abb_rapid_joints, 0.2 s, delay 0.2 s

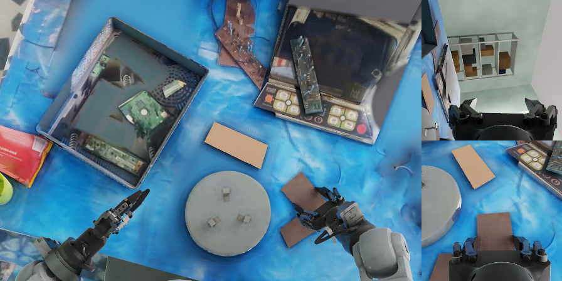R joints 97 -62 -155 90 -5 -22 -35, 346 -218 15, 42 39 -82, 68 -73 0, 64. L joints 84 -51 2 -77 -99 3 63, 286 137 219, 74 -64 18, -19 6 98, 89. Camera 115 -20 1451, 23 3 -97, 11 -99 0
T_ROB_R: MoveAbsJ [96.9,-62.0,-155.0,90.0,-5.3,-22.1,-35.4], vmax, fine, tool0;
T_ROB_R: g_MoveTo 63.9;
T_ROB_L: MoveAbsJ [84.1,-50.7,2.4,-77.2,-99.5,3.1,63.2], vmax, fine, tool0;
T_ROB_L: g_MoveTo 88.6;

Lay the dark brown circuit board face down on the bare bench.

T_ROB_R: MoveAbsJ [96.8,-65.3,-151.8,89.7,-9.8,-21.2,-38.8], vmax, fine, tool0;
T_ROB_R: g_MoveTo 82.9;
T_ROB_L: g_MoveTo 89.0;
